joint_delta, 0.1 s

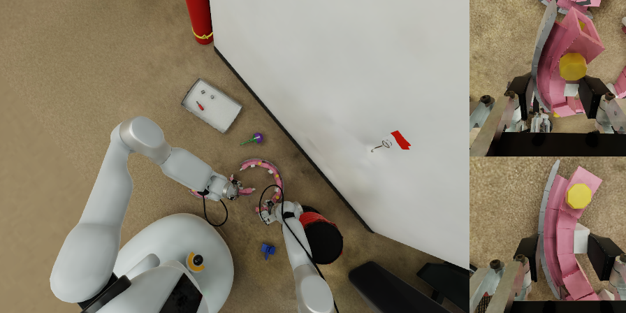R joints 11 80 -103 52 -10 22 -36, 384 -99 27, -17 4 -98, 28 96 -1, 47. L joints -6 -51 86 -95 107 -26 16, 338 71 114, 18 -31 -94, 83 56 -3, 47. Camera 382 164 1267, 4 5 -100, 76 -65 0

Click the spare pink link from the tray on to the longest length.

R493497519495483505492474 L506483514515528514481475
